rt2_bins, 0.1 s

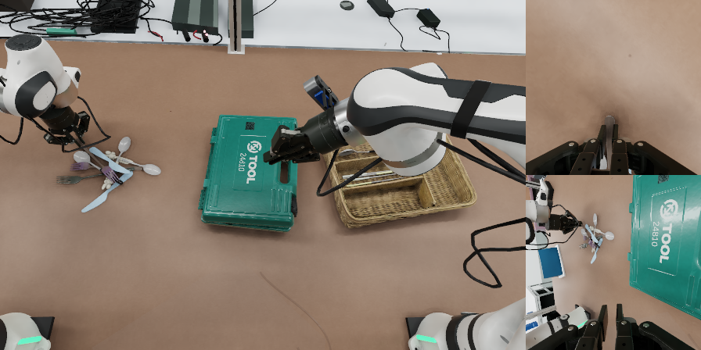R 352 -52 290, -2 71 -71, 3 -71 -71, 15. L 543 506 23, 1 0 -100, 72 -70 1, 12. Camera -2 2 903, 45 -5 -89, 0 -100 6

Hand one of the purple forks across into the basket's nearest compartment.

0 128 128 128 128 128 128 212 128 128 151 127 127 128 255
